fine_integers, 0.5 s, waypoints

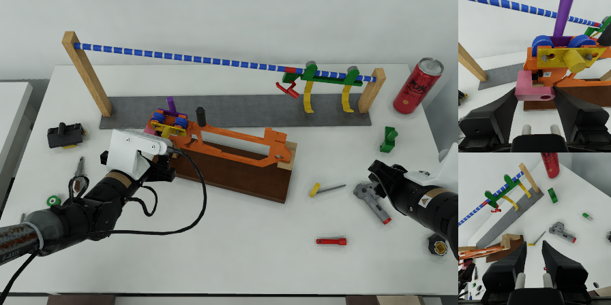R 247 -259 174, 65 10 -75, -42 -77 -47, 26. L 348 158 114, 85 -25 -47, -28 -96 0, 60. Camera -4 -7 705, 50 2 -87, 1 -100 -1
24692,-25949,17406,-25347,8452,-9011,2606,34823,15826,11381,25513,-3675,15272,5961

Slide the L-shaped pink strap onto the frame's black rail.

24646,-25908,17737,-25274,8375,-9127,2622,34678,15036,11479,25567,-3281,15361,4832
